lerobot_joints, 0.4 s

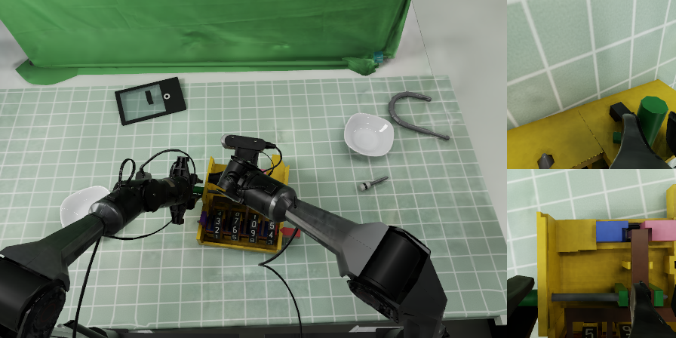R joints 51 115 -92 -21 61 70, 328 14 110, 37 -3 -93, -13 -99 -2, 25. L joints -22 93 -47 -24 19 -81, 333 134 67, 42 -29 -86, 88 -9 46, 27. Camera -1 -1 860, 44 0 -90, 0 -100 0
{"right_j1.pos": 51.1, "right_j2.pos": 114.6, "right_j3.pos": -92.5, "right_j4.pos": -21.4, "right_j5.pos": 60.8, "right_j6.pos": 70.4, "right_grip.pos": 25, "left_j1.pos": -22.1, "left_j2.pos": 92.8, "left_j3.pos": -46.6, "left_j4.pos": -23.9, "left_j5.pos": 19.0, "left_j6.pos": -81.1, "left_grip.pos": 27}

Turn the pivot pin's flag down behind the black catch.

{"right_j1.pos": 51.1, "right_j2.pos": 114.6, "right_j3.pos": -92.5, "right_j4.pos": -21.4, "right_j5.pos": 60.8, "right_j6.pos": 70.4, "right_grip.pos": 25, "left_j1.pos": -11.3, "left_j2.pos": 99.6, "left_j3.pos": -56.3, "left_j4.pos": -40.7, "left_j5.pos": 41.6, "left_j6.pos": -63.4, "left_grip.pos": 27}
